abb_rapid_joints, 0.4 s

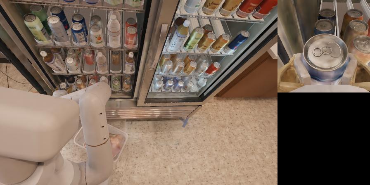R joints 18 36 66 111 73 -78 -62, 581 251 687, 88 19 -43, 21 -98 0, 73. Camera 22 -244 1650, 53 -6 -85, 8 -99 12
MoveAbsJ [18.4,36.3,66.5,111.4,73.2,-78.3,-61.8], vmax, fine, tool0;
g_MoveTo 73.2;

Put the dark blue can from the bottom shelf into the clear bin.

MoveAbsJ [17.5,34.7,70.1,115.5,74.7,-81.4,-59.2], vmax, fine, tool0;
g_MoveTo 32.1;
